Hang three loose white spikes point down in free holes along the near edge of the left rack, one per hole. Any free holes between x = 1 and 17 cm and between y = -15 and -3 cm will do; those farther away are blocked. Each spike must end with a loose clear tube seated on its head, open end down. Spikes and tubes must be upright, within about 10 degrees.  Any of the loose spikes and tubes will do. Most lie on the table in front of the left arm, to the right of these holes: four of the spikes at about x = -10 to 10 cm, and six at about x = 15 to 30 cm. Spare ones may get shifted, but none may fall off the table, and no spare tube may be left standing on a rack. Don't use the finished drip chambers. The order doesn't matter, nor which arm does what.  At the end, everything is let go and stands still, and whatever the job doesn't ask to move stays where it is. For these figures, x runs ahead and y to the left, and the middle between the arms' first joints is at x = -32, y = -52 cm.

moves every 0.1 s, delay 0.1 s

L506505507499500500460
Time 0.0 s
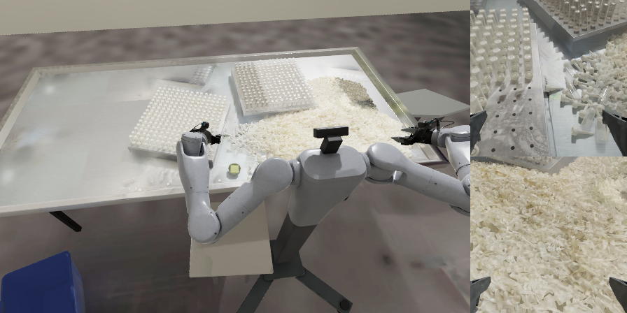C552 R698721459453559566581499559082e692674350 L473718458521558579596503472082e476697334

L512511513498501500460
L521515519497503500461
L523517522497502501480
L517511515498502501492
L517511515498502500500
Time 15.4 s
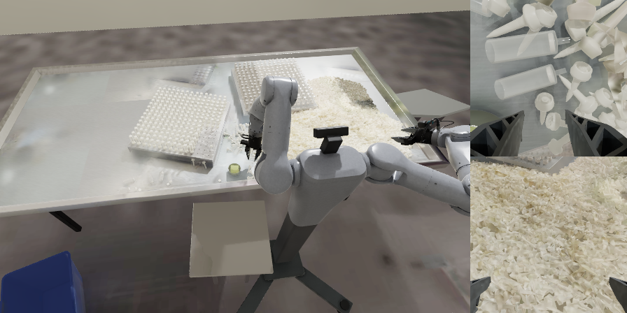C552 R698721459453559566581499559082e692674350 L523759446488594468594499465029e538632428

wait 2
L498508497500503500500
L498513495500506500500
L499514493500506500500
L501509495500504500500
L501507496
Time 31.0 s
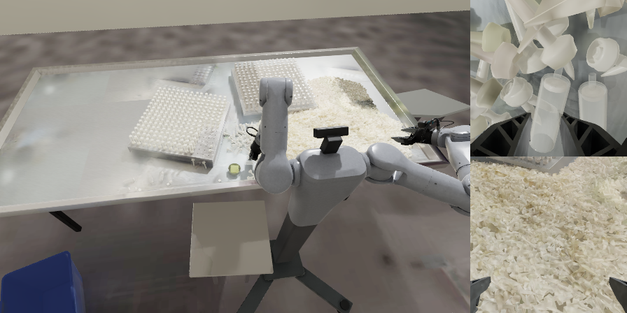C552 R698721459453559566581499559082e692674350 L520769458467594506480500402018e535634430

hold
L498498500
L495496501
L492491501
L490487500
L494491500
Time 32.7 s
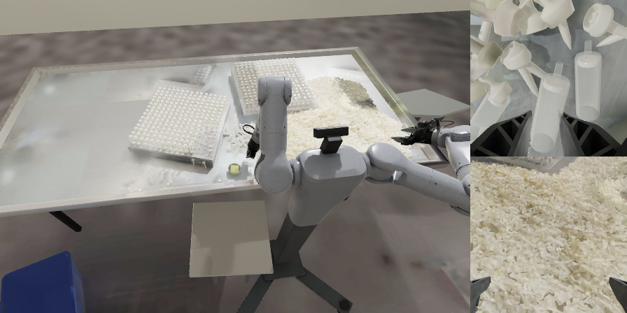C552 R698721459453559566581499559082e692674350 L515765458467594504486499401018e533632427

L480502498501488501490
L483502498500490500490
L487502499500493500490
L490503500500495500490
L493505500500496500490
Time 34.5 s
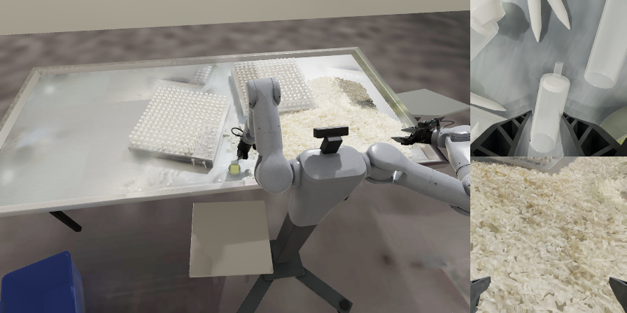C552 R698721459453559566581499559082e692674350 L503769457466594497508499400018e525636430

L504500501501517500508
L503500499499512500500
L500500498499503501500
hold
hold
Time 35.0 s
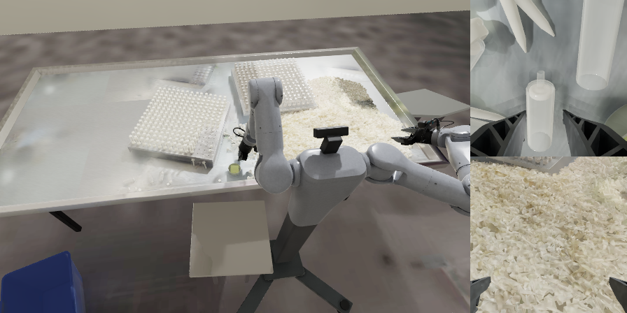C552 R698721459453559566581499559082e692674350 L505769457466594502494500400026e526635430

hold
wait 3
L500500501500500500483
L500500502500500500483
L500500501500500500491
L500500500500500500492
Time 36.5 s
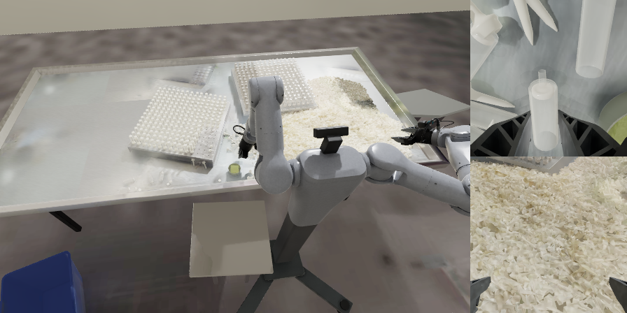C552 R698721459453559566581499559082e692674350 L505765458468595504496503400018e525631426

L501492500510491487490
L499490501511490486490
L498489501511489487490
L497488501511489487490
L496488501510489486490e461495469
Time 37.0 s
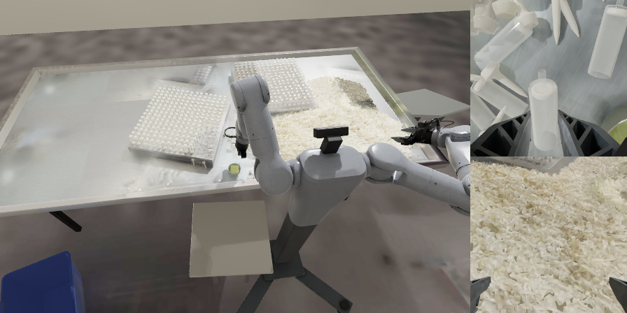C552 R698721459453559566581499559082e692674350 L505761459486598516513518402018e512626418

L493489502511489486490e461499468
L492489504511489486490
L490490503510489487490
L489490504511490487490
L488492503511490487490
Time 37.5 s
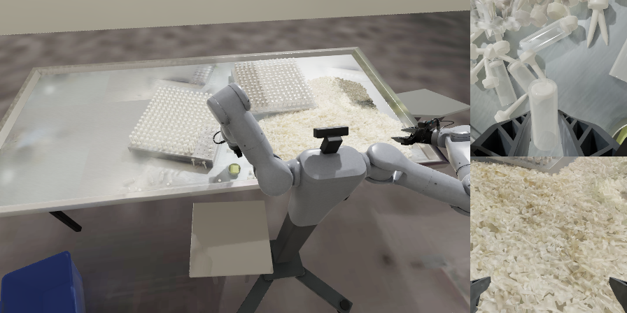C552 R698721459453559566581499559082e692674350 L502756460505594533536529412018e495625403

L487492504511489487490
L487492504511489486490e473513469
L485492505511489486490e474514470
L483492506512489487490
L482492506511489487490
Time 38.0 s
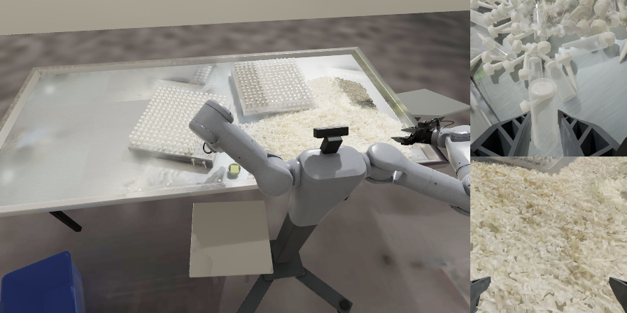C552 R698721459453559566581499559082e692674350 L495752462519583552559533426018e482630389

L482493505511489487490
L482492506511490487490
L481493506511490487490
L480493506511489487490
L479493505510489487490
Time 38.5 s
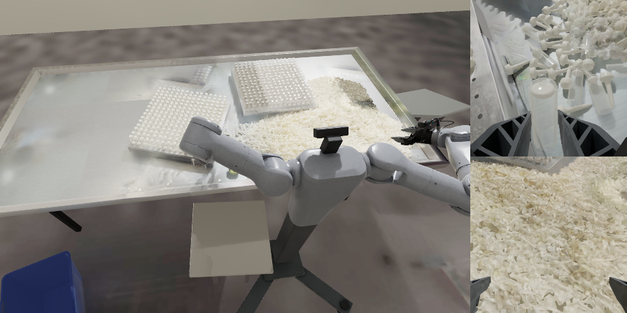C552 R698721459453559566581499559082e692674350 L486747465525563573580529448018e474638379

L479493506510490487490
L478494506511490487490
L479496506511490487490
L487498503506494493490
L489500503506494493490
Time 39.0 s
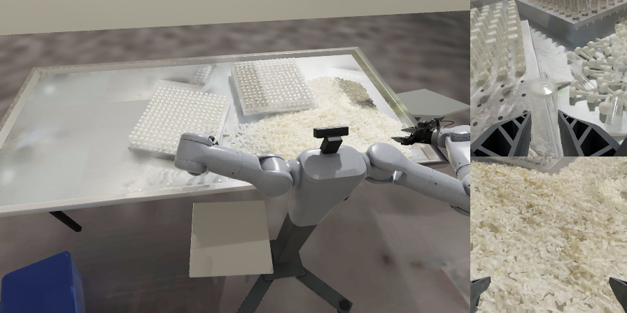C552 R698721459453559566581499559082e692674350 L475744468523544587593517467018e468648373

L488499505509493490490
L490503502506494492490
L494505502505495494490
L497505502505496494490e494521491
L497507501504496495490e495521491
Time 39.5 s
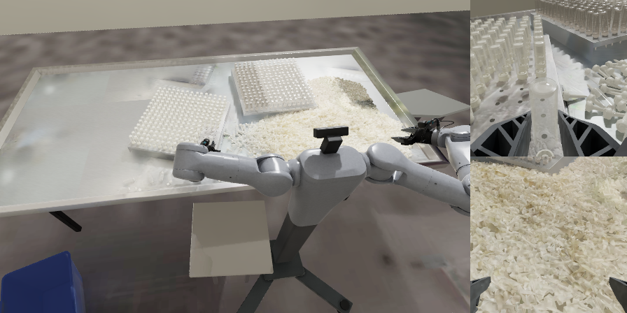C552 R698721459453559566581499559082e692674350 L471744469519533593597508477018e465655371

L499503502503498497490
L500502501
L500503501
L500505501
L500506501
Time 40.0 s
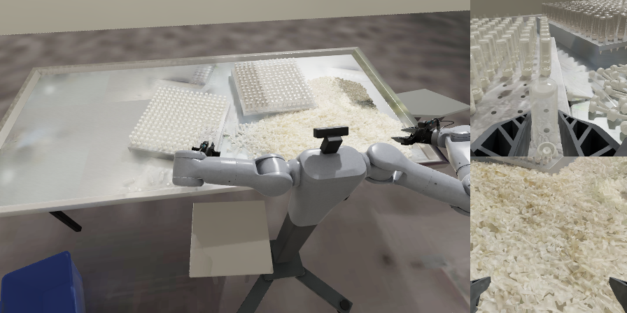C552 R698721459453559566581499559082e692674350 L470747469518528594598504480018e464661368

L501504501
L501502501
hold
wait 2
L500501501
L500502500
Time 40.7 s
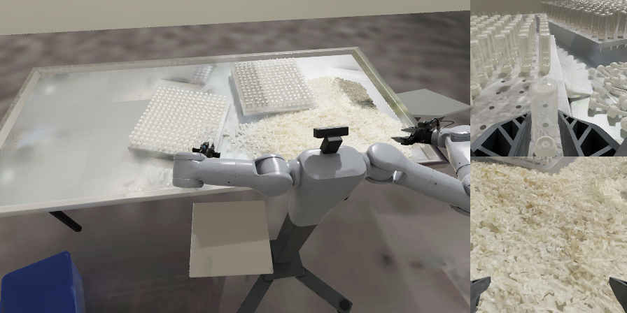C552 R698721459453559566581499559082e692674350 L470749469518528594598504480018e463663368

L500502500
L500502500
L500503501
L500503501
L500503501
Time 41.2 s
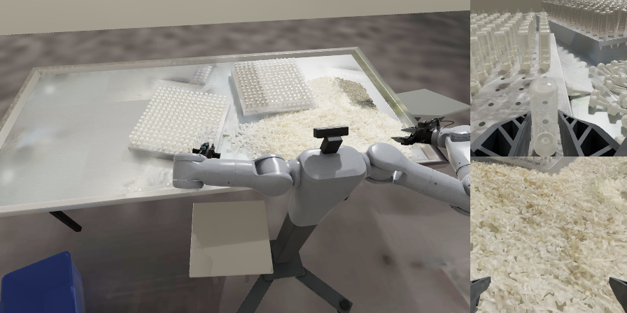C552 R698721459453559566581499559082e692674350 L470750469518528594598504480018e463664368

L500503501
L500503501
L500504500
L500503500
hold
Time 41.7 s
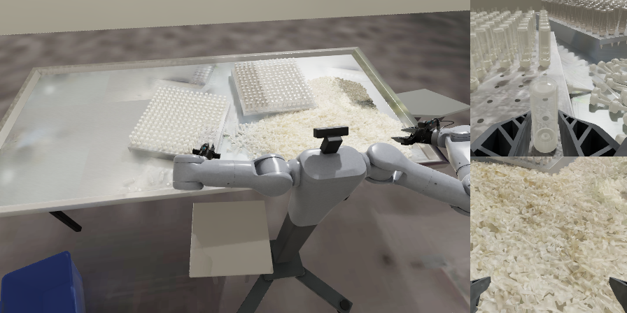C552 R698721459453559566581499559082e692674350 L470751470518528594598505480018e463666368

hold
hold
L500501499500500500514
L500501499500500500513
L499500495500500500509
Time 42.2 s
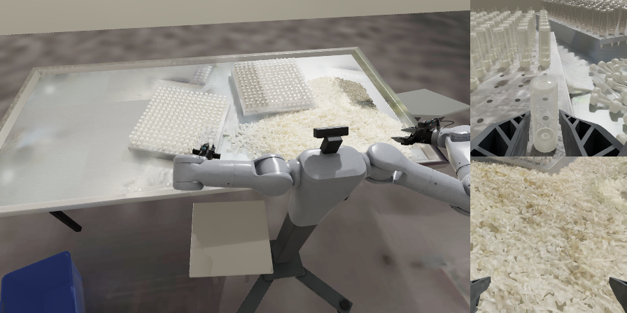C552 R698721459453559566581499559082e692674350 L470752470518528594598504480024e463666368

L498498491
L498496486
L498494483
L501495484496502503500
L505497487493504506500
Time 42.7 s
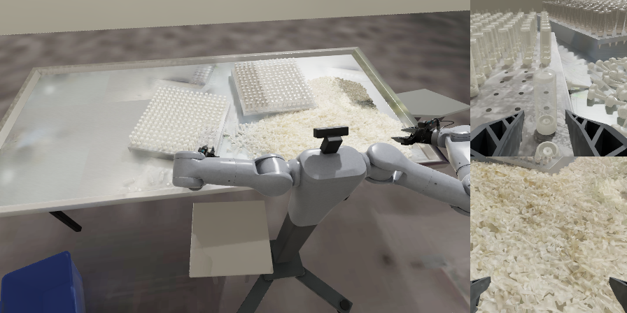C552 R698721459453559566581499559082e692674350 L469750464518529594598505480029e464661368

L511496490491507509500e507476497
L515497491489509511500e509474496
L518493495490508511500
L522495497490508512500
L526496499489509512500
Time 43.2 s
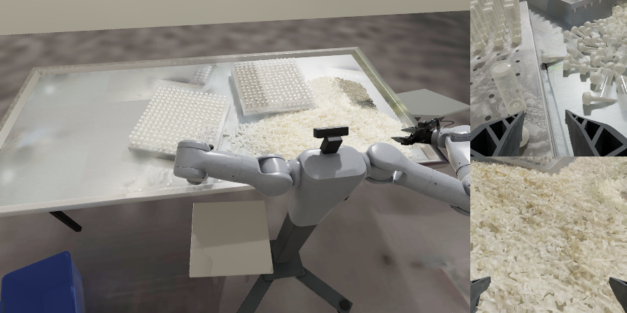C552 R698721459453559566581499559082e692674350 L476751459522549584593517466029e468649369

L527497500489510511500
L526496502489510511500
L526497502489509511500
L527497503490509511500
L527499502489510511500
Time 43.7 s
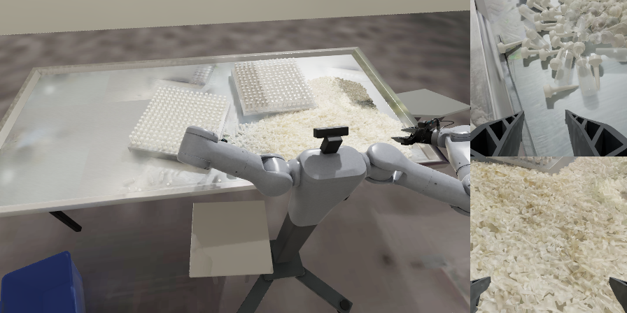C552 R698721459453559566581499559082e692674350 L488751459521570568581526448029e473639373

L527499503489510511500
L528499503489510511500
L528499503489510511500
L528499503489510510500
L528500502489510510500
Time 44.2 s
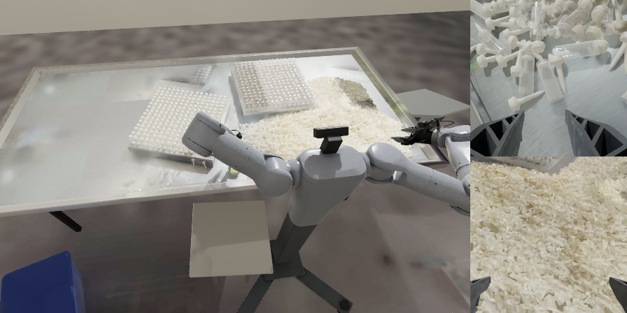C552 R698721459453559566581499559082e692674350 L498751459514585551567529432029e477634381

L528501502488510511500
L528502502488510511500
L527501503489510511500
L526502502488510512500
L526502503488510512500
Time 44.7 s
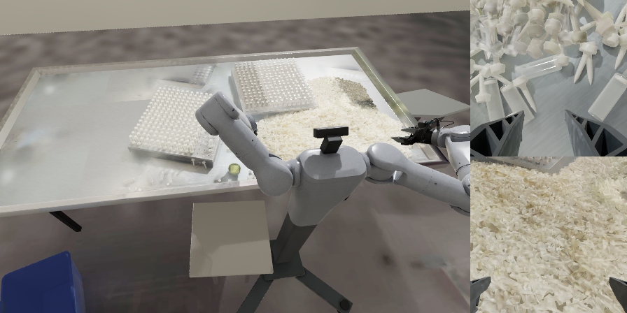C552 R698721459453559566581499559082e692674350 L512752460501596528549524416029e489629399

L526503503489510511500e533499537
L525504503489510511500e534502535
L525506503489510511500
L522507503490509510500
L516506501493506507500
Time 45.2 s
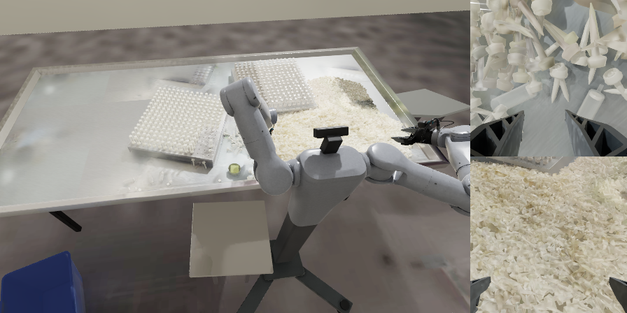C552 R698721459453559566581499559082e692674350 L523753461485598510532515406029e505628416

L511506501493505506500
L509507500493505506500
L508507502494505506500
L507506500495505505500
L504503501498503503500e520500505
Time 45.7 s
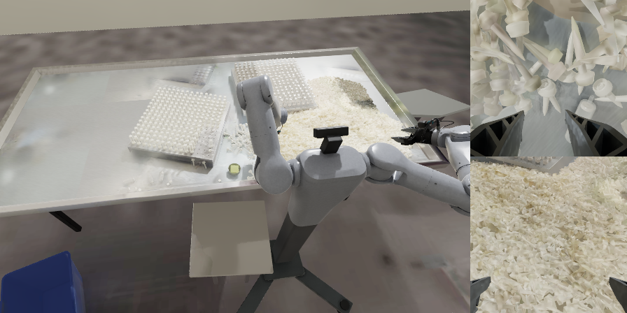C552 R698721459453559566581499559082e692674350 L528757461473596499521505402029e519631425

L503503500498502502500e519499504
L500503501497502503500
L500505500497503503500
L500506499497503503500
L500505499497502503500
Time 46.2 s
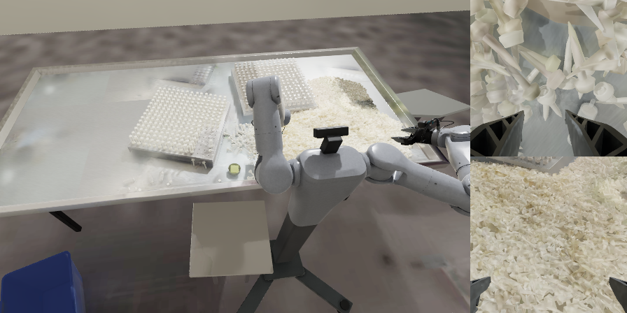C552 R698721459453559566581499559082e692674350 L529758461469595497517502402029e526633428

L500502500
Le507499500
hold
hold
hold
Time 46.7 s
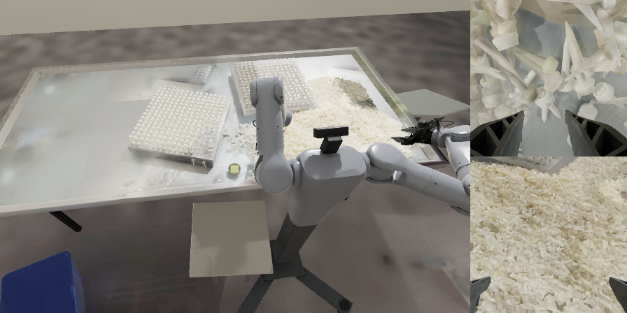C552 R698721459453559566581499559082e692674350 L529760461466594495516500401029e529634429

hold
L499507500
L498513499
L498515498
L500510499
L500508499
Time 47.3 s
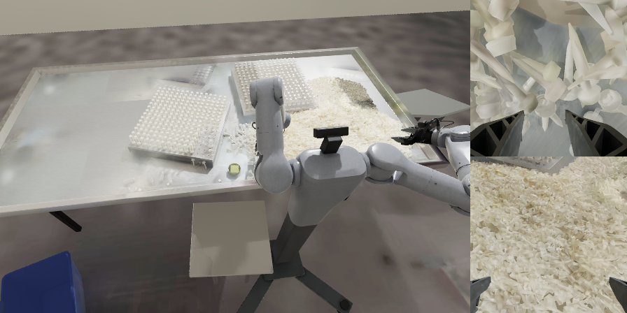C552 R698721459453559566581499559082e692674350 L528763461466594495516500401029e529636431

L499508499
L499507499
L499506499
L499505500
L499506499
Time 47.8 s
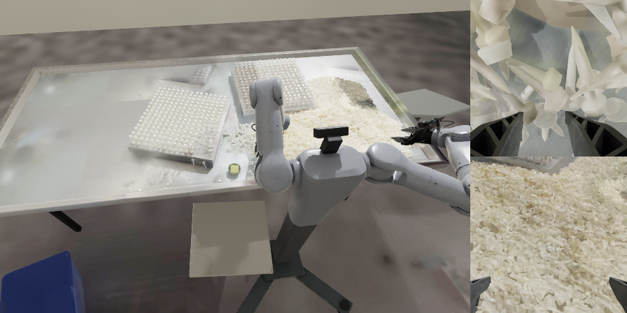C552 R698721459453559566581499559082e692674350 L528766461466594495515500401029e529639432

L499506500
L499506499
L500504499
Le505499500
Le505499500
